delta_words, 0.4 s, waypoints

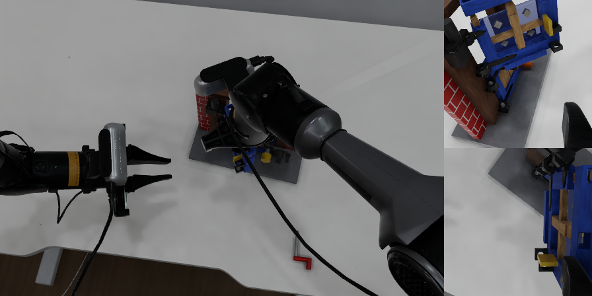R 36 694 317, -5 98 20, 92 -3 38, 15. L -97 736 279, 90 41 17, 8 22 -97, 19. Camera 886, 0 92 40, 100 0 0

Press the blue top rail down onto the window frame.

R down 7 tipaway 0 close 15 L right 0 tipaway 0 open 1
